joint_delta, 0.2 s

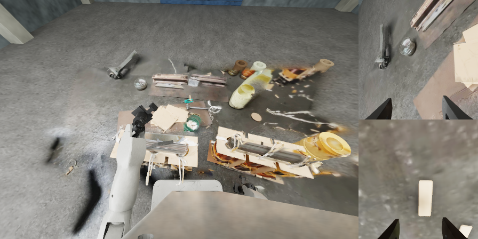R joints 26 -19 -2 62 -36 -39 -5, 120 -431 50, -1 0 -100, -39 -92 0, 40. L joints -9 12 0 -118 -52 32 35, 570 277 599, 89 6 -46, -34 -60 -72, 47. Torso joints -607. Base. Camera 161 59 1157, 51 0 -86, 0 -100 0

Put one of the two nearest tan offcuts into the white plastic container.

R500500500500500501499499 L500500500500500500500501 B500500500
